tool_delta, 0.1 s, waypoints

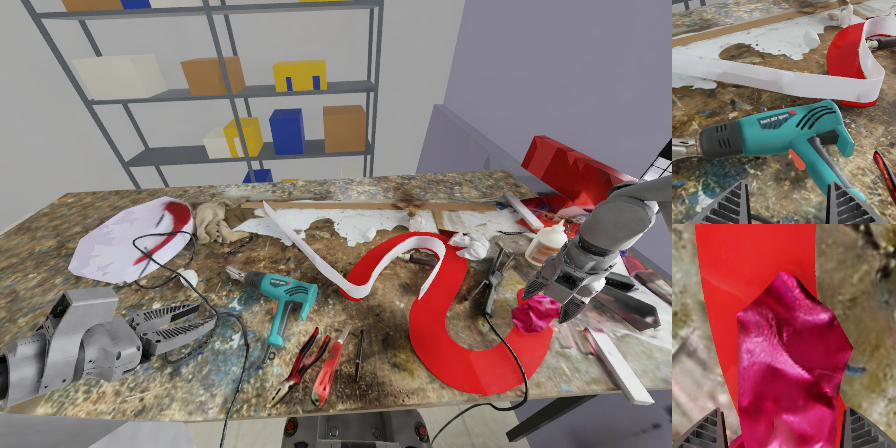R 524 586 373, 11 99 9, -60 0 80, 76. L -291 446 276, 48 58 66, 81 0 -59, 50. Base. Camera 629, -2 62 79, 100 3 0

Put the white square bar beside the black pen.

R499500500500501500502 L500500500500500500501 B500500500
